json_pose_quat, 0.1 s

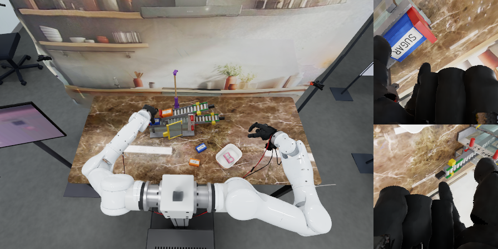R 396 -382 268, 13 93 -34, -84 28 47, 45, tips -3 -112 212, 9 -173 198, -24 -127 100, -12 -128 91, 9 -120 81. L 562 217 154, 2 -6 -100, 100 8 2, 53, tips -40 111 206, -24 173 201, -28 125 101, -16 123 93, 2 118 87. Camera -164 -33 1264, 53 1 -85, 3 -100 0
{"right": {"position": [0.396, -0.382, 0.268], "rotation": [0.323, -0.360, 0.734, 0.477], "gripper": 0.045, "thumb": [-0.003, -0.112, 0.212], "index": [0.009, -0.173, 0.198], "middle": [-0.024, -0.127, 0.100], "ring": [-0.012, -0.128, 0.091], "little": [0.009, -0.120, 0.081]}, "left": {"position": [0.562, 0.217, 0.154], "rotation": [0.029, 0.679, 0.734, -0.016], "gripper": 0.053, "thumb": [-0.040, 0.111, 0.206], "index": [-0.024, 0.173, 0.201], "middle": [-0.028, 0.125, 0.101], "ring": [-0.016, 0.123, 0.093], "little": [0.002, 0.118, 0.087]}}

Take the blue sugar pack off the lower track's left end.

{"right": {"rotation": [0.322, -0.361, 0.734, 0.477], "gripper": 0.048}, "left": {"position": [0.566, 0.213, 0.152], "rotation": [0.028, 0.673, 0.739, -0.022], "gripper": 0.056, "thumb": [-0.039, 0.111, 0.206], "little": [0.002, 0.118, 0.086]}}
